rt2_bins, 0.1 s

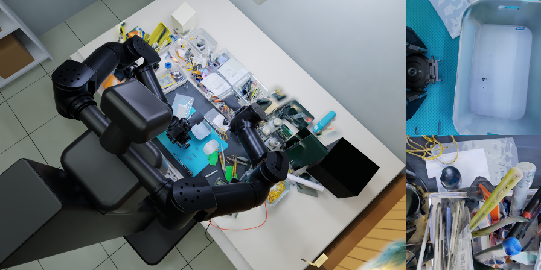R 443 -119 23, 2 16 -99, 99 -15 0, 60. L 199 25 14, 0 0 -100, -6 -100 0, 50. Camera 32 -283 1234, 21 20 -96, 70 -72 0

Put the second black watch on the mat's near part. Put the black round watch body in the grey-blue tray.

0 128 128 128 128 128 128 174 129 128 133 128 128 128 162
